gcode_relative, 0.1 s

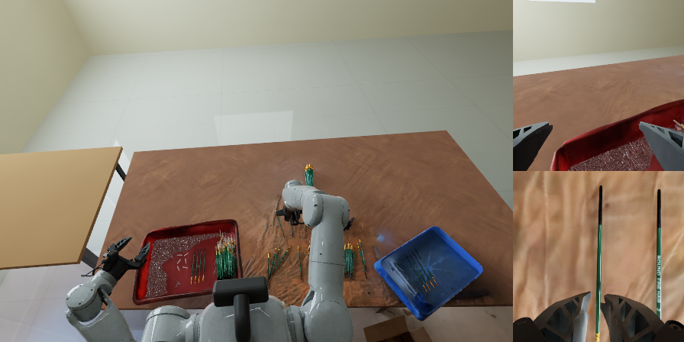R 517 -224 18, 9 0 -100, 0 100 -1, 15. L 357 409 217, 89 -35 -28, -37 -93 -1, 79. Camera -120 -42 1152, 65 -3 -76, -8 -100 -3

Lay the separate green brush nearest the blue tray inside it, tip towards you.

T1 G91 G1 X-0.1 Y-0.2 Z-1.3 A0.0 B0.0 C0.0 S15.9
